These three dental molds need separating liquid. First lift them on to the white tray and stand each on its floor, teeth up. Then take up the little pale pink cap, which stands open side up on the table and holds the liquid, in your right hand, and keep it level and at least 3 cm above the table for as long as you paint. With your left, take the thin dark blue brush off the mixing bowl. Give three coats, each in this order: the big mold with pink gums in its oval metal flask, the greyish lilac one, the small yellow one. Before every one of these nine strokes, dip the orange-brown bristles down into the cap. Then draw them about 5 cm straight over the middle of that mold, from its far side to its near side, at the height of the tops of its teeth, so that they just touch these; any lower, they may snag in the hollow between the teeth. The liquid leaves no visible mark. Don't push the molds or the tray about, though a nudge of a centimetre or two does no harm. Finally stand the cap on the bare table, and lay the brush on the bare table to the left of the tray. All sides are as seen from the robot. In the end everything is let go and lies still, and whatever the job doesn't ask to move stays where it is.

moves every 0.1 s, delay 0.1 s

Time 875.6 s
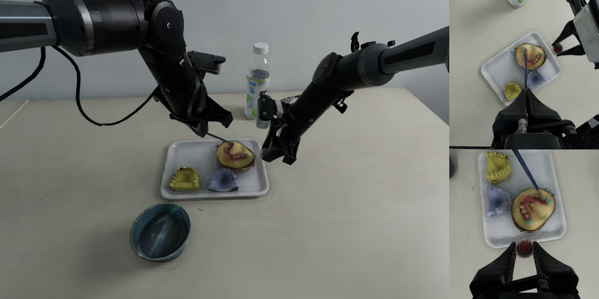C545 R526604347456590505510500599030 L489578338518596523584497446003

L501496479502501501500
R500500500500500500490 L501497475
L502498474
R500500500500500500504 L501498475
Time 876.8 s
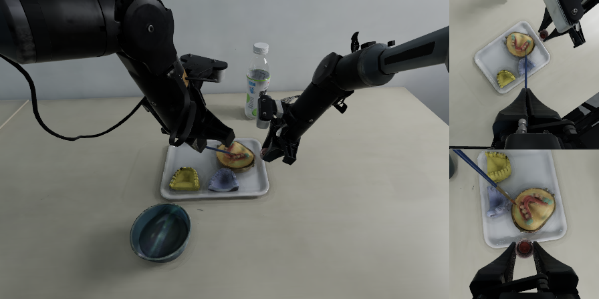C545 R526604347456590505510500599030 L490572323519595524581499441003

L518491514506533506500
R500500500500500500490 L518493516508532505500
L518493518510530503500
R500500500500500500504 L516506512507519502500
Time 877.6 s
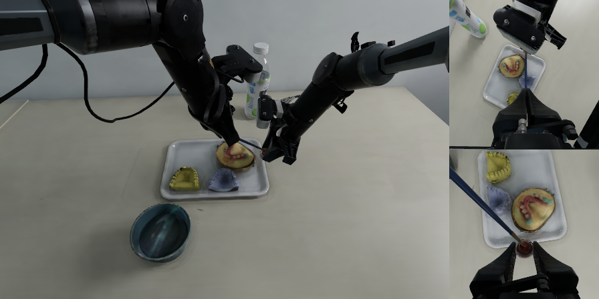C545 R526604347456590505510500599030 L500574332525594525545511412003

L503502498
R500500500500500500490 L496485496
L492472495
R500500500500500500504 L482472486497491500500
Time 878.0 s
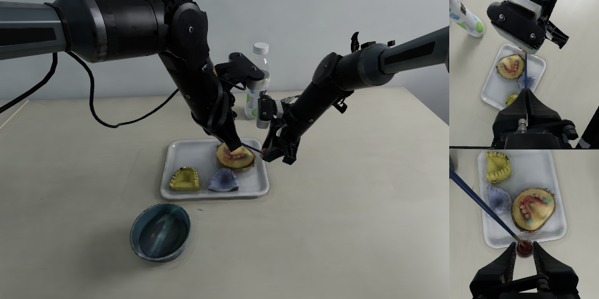C545 R526604347456590505510500599030 L500575331525594524545511411003

L475475478494482500500
R500500500500500500490 L471488472490471499500
L469500469487466500500
R500500500500500500504 L468511473487465500500
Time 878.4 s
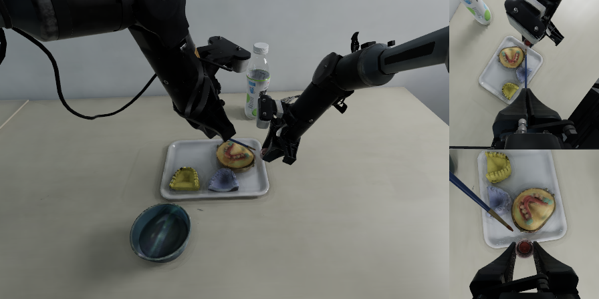C545 R526604347456590505510500599030 L492568324521595522566502425003

L468516476488465500500
R500500500500500500490 L479519488492477500500
L489519500496487500500
R500500500500500500504 L496511506499496500500
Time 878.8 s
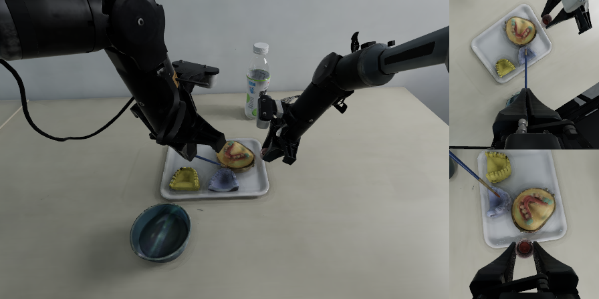C545 R526604347456590505510500599030 L485574318515598516585496448003

L499505505
R500500500500500500490 L499503502
hold
R500500500500500500504
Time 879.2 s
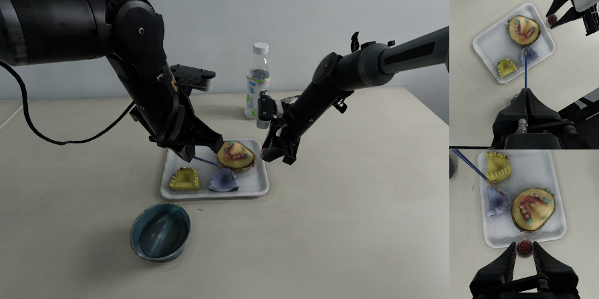C545 R526604347456590505510500599030 L484575319514598516586496449003

hold
R500500500500500500490 L502506500
L503509499
R500500500500500500504 L502505496501501500500
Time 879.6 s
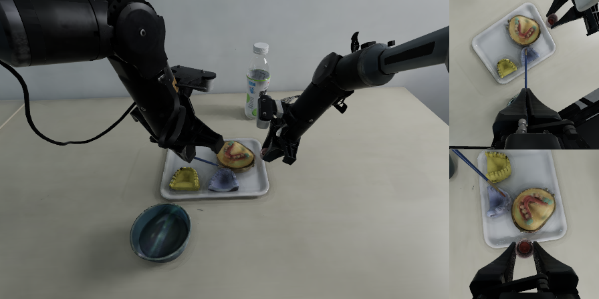C545 R526604347456590505510500599030 L485577319514598516586496449003

L500499494
R500500500500500500490 L500497488502501500500
L500497481
R500500500500500500504 L500497476
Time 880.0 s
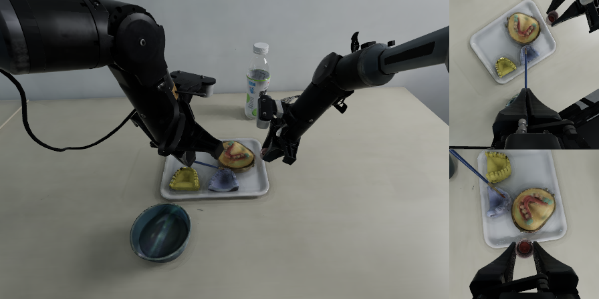C545 R526604347456590505510500599030 L484578317515598516586496449003

L500497476
R500500500500500500490 L500497477
L500497477
R500500500500500500504 L499497481501500501500
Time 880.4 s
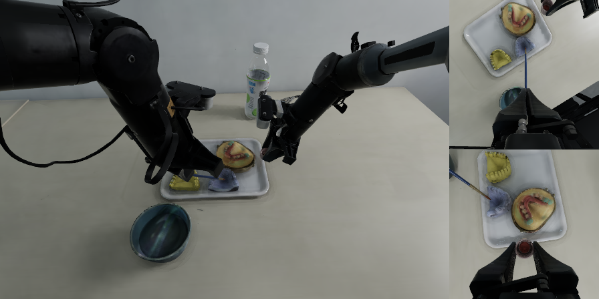C545 R526604347456590505510500599030 L484578309514598516586496448003

L497496485
R500500500500500500490 L498485491
L499476495
R500500500500500500504 L508472513503510501500
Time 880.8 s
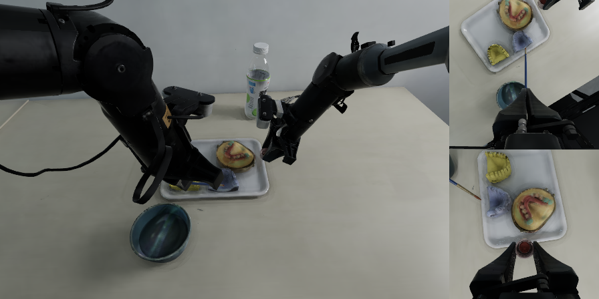C545 R526604347456590505510500599030 L484576305514598516586496449003

L518472530506520501500
R500500500500500500490 L525480545509531502500
L526489552510536504500
R500500500500500500504 L526494552511535504500
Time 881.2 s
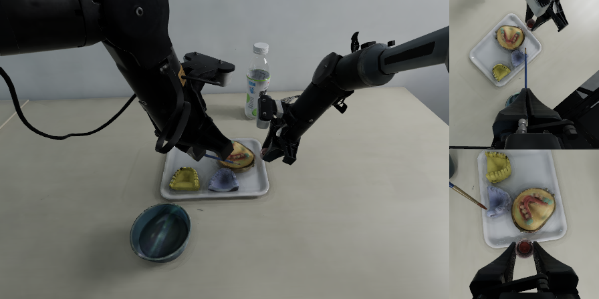C545 R526604347456590505510500599030 L491569316518596520572501431003

L526496551512533502500
R500500500500500500490 L521508532508521501500
L516519514503511501500
R500500500500500500504 L512521504501504500500
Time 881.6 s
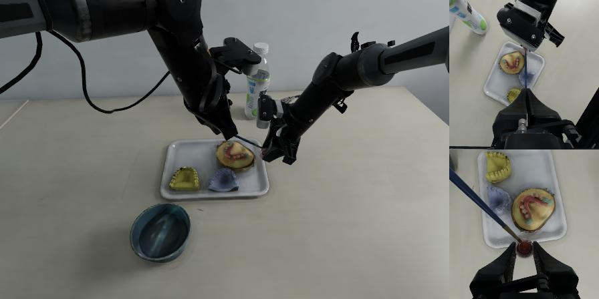C545 R526604347456590505510500599030 L498571331523595523546510412003

L510520502
R500500500500500500490 L507510500
L504501497
R500500500500500500504 L497484495
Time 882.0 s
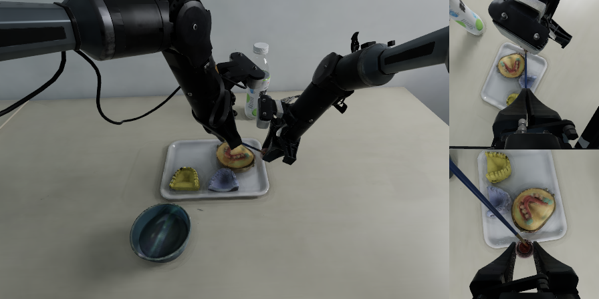C545 R526604347456590505510500599030 L500576333523595523545511412003

L492470493
R500500500500500500490 L474469488499495501500
L458473485497489502500
R500500500500500500504 L443484482495482502500
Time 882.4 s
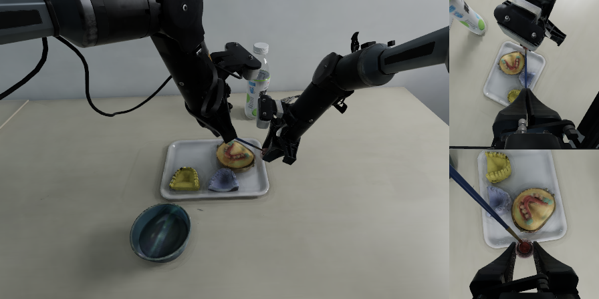C545 R526604347456590505510500599030 L494569330522595523548510413003

L434495480493477503500
R500500500500500500490 L433502481494475502500
L435506484495475501500
R500500500500500500504 L443513486495478501500
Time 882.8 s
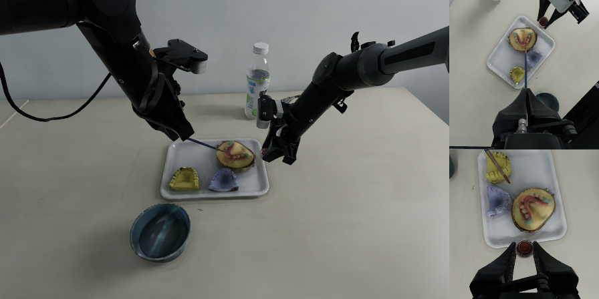C545 R526604347456590505510500599030 L476569325515597520567505426003

L451519489495480502500
R500500500500500500490 L470521497497488501500
L486521504498494500500
R500500500500500500504 L496511506
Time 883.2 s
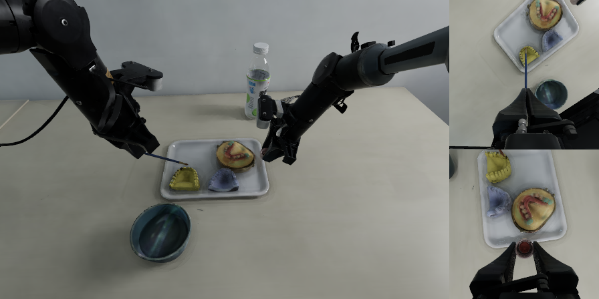C545 R526604347456590505510500599030 L461575321510598516580502440003

L499505504
R500500500500500500490 L500502500
hold
R500500500500500500504
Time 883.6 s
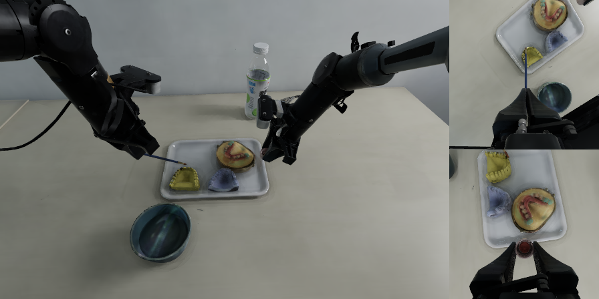C545 R526604347456590505510500599030 L461577323510598517581502442003

hold
R500500500500500500490
hold
R500500500500500500504 L501505499
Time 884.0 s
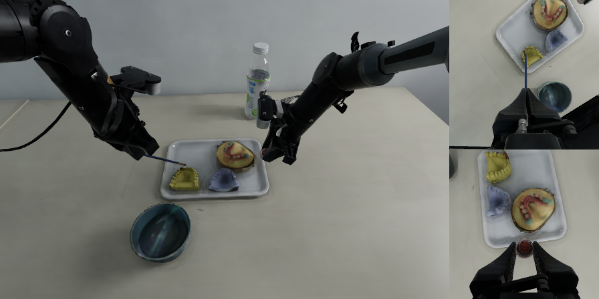C545 R526604347456590505510500599030 L461577323510598517581502442003

L503509498
R500500500500500500490 L502505495
L500500493
R500500500500500500504 L500497489501501501500
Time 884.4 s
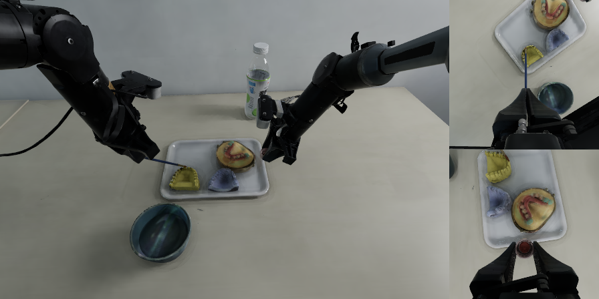C545 R526604347456590505510500599030 L460579322510598517581502442003

L499497485
R500500500500500500490 L500498479
L500498476
R500500500500500500504 L500497473
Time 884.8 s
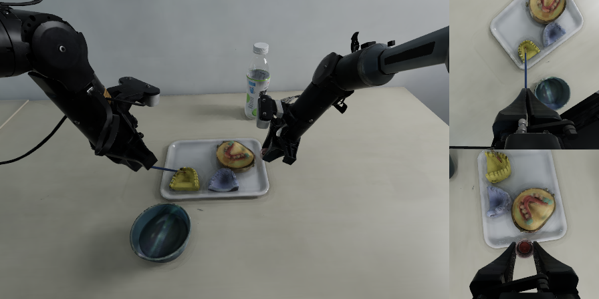C545 R526604347456590505510500599030 L461580315510598516581502441003

L500497473
R500500500500500500490 L498497478
L497497483500500501500
R500500500500500500504 L498486491
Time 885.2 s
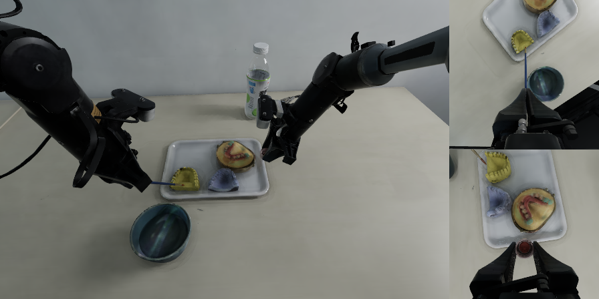C545 R526604347456590505510500599030 L460580307510598516581502441003

L499476495502500501500
R500500500500500500490 L517469506503506499500
L534466516504512498500
R500500500500500500504 L550473527505519498500
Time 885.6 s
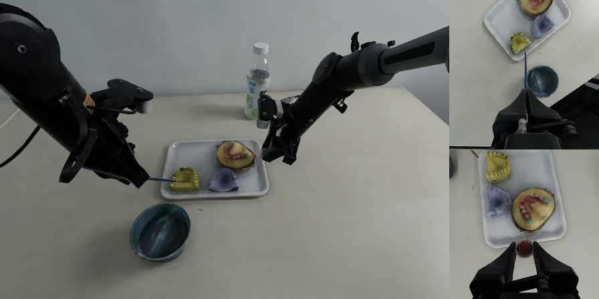C545 R526604347456590505510500599030 L463573308511598517579502439003

L558484533504523500500
R500500500500500500490 L562493536505524500500
L563497537506524500500
R500500500500500500504 L559498535508522499500
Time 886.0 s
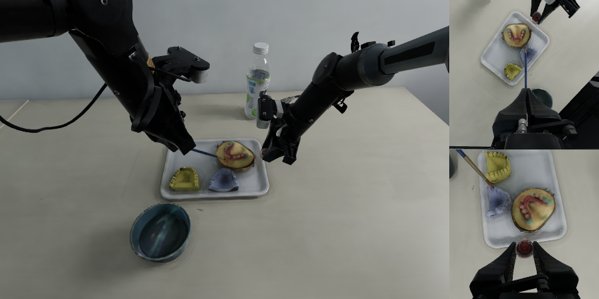C545 R526604347456590505510500599030 L482569321517596520562505422003

L555497533509520497500
R500500500500500500490 L538507522506512498500
L523517512503506499500
R500500500500500500504 L513519506
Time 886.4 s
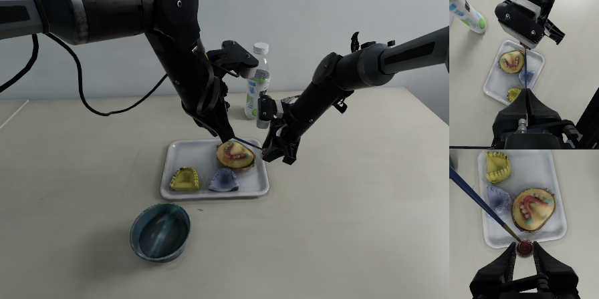C545 R526604347456590505510500599030 L497572330523595522546510412003

L510516504
R500500500500500500490 L506507501
L503499499
R500500500500500500504 L497484497
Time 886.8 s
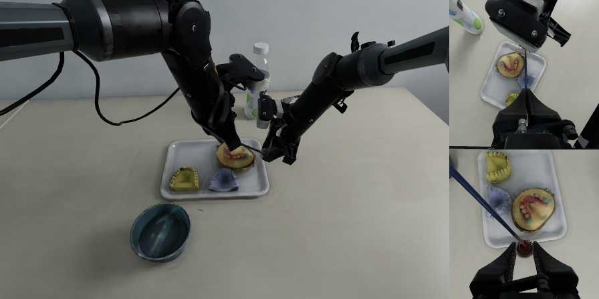C545 R526604347456590505510500599030 L500577332523595522545510411003

L492472495
R500500500500500500490 L486470498500491499500
L481472503499482497500
R500500500500500500504 L480486509495472497500
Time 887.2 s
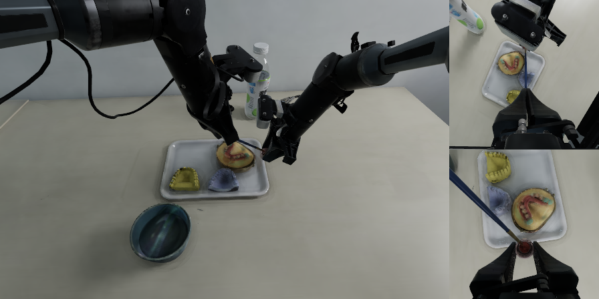C545 R526604347456590505510500599030 L498572331522595522548509413003

L479499512493467497500
R500500500500500500490 L479508513493466497500
L479515514493467497500
R500500500500500500504 L485518512495478498500
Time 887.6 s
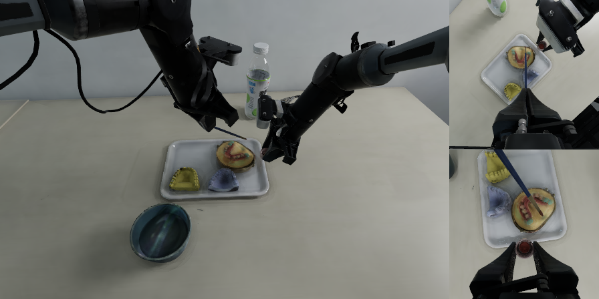C545 R526604347456590505510500599030 L492571334519596522575501434003

L491518511497489498500
R500500500500500500490 L496511508499496499500
L498505505
R500500500500500500504
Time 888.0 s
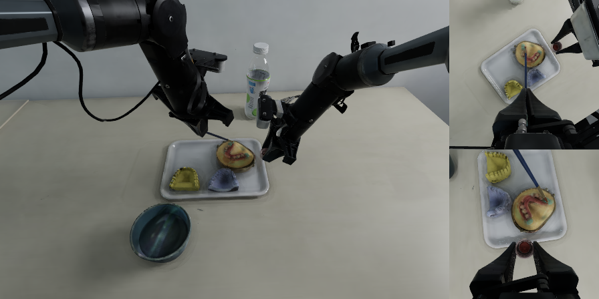C545 R526604347456590505510500599030 L489577337516596521584498446003

hold
R500500500500500500490
hold
R500500500500500500504 L502503499
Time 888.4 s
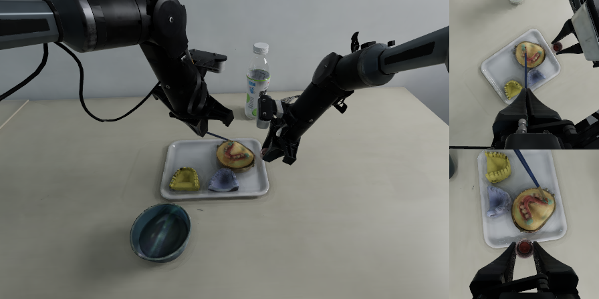C545 R526604347456590505510500599030 L489577337516596521584498446003

L504508497500501500500
R500500500500500500490 L503504495501501500500
L502499493
R500500500500500500504 L501497486502501500500
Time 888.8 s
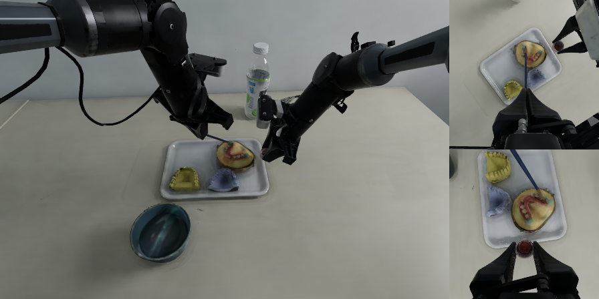C545 R526604347456590505510500599030 L489579337516596521584498446003

L501496479
R500500500500500500490 L501497474
L501497473
R500500500500500500504 L501496474
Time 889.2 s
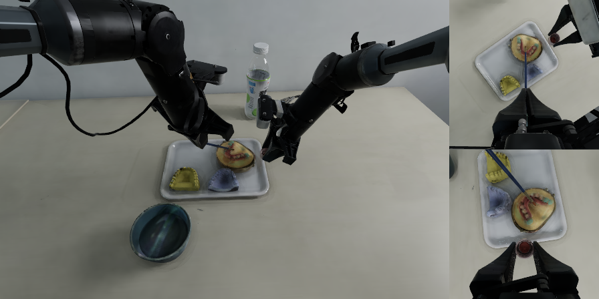C545 R526604347456590505510500599030 L489579329517596521584497446003

L501496475
R500500500500500500490 L501495481
L500495488
R500500500500500500504 L499483493
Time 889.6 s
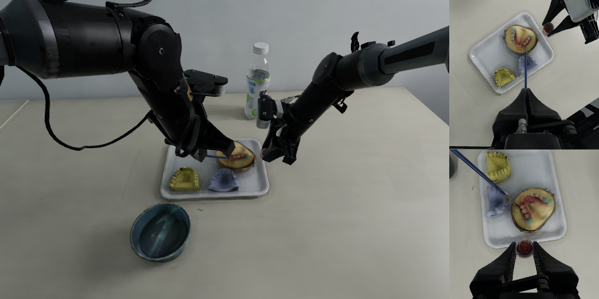C545 R526604347456590505510500599030 L489579322517596521584497446003

L499472494501501501500
R500500500500500500490 L505472501502510502500
L511477509503519503500
R500500500500500500504 L515484514505529505500
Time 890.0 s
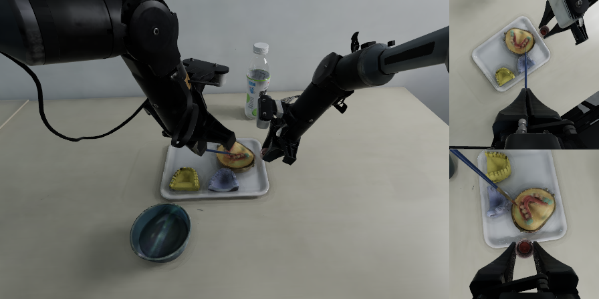C545 R526604347456590505510500599030 L490573322518596522581498442003

L516490515506533506500
R500500500500500500490 L516492517508532505500
L517492520510530503500
R500500500500500500504 L515505513507520502500
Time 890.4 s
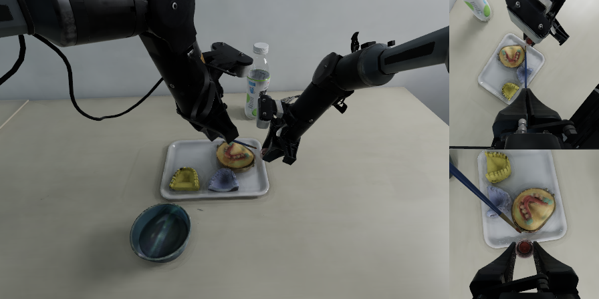C545 R526604347456590505510500599030 L496570328521595522556507418003

L513517507503511501500
R500500500500500500490 L511521504501504500500
L509521502
R500500500500500500504 L505511500
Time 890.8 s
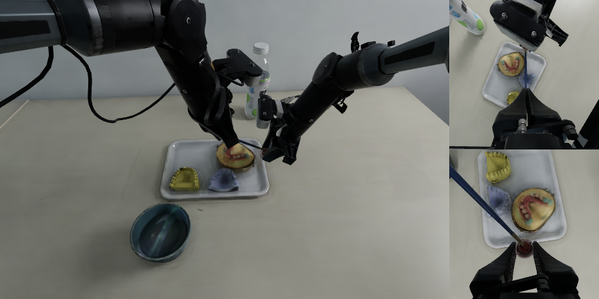C545 R526604347456590505510500599030 L499575332523595523545511411003

L503501498
R500500500500500500490 L498483496
L493470494
R500500500500500500504 L484470483498492500500
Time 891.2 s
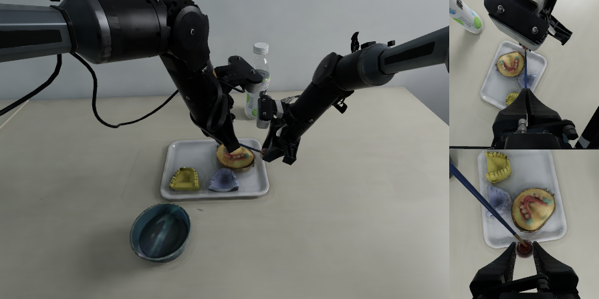C545 R526604347456590505510500599030 L499577331522595522545510411003

L476475475495483499500
R500500500500500500490 L471489469492473499500
L469501467489467499500
R500500500500500500504 L468510471489466499500
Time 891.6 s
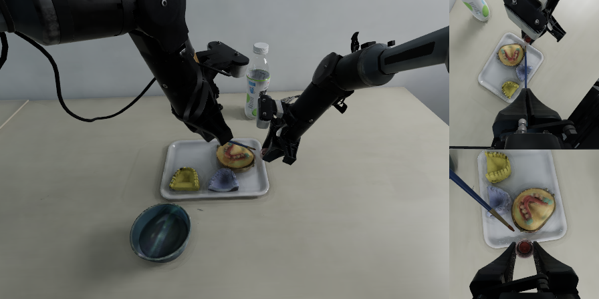C545 R526604347456590505510500599030 L491570323519596521566503425003

L469514475491468499500
R500500500500500500490 L479517487494479499500
L490518499497489499500
R500500500500500500504 L497511505499496499500
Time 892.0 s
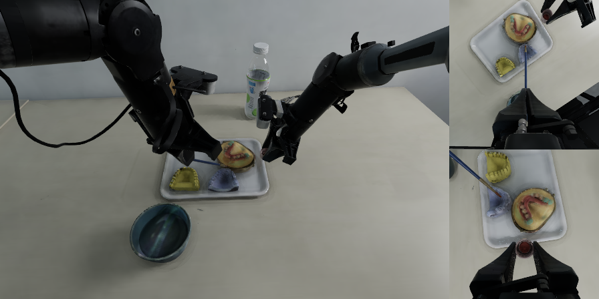C545 R526604347456590505510500599030 L484576317514598516583497444003

L499504504
R500500500500500500490 L500501501
hold
R500500500500500500504
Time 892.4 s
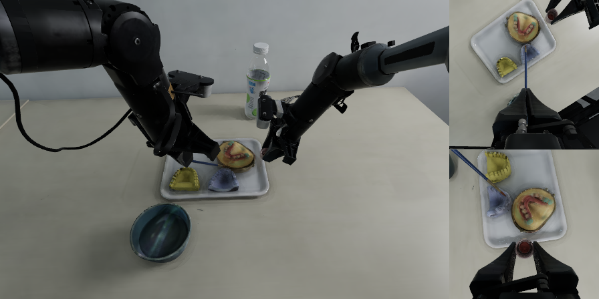C545 R526604347456590505510500599030 L483577318515598516584496446003

L501505499
R500500500500500500490 L502510498500501500500
L501506496
R500500500500500500504 L500500494501502501500
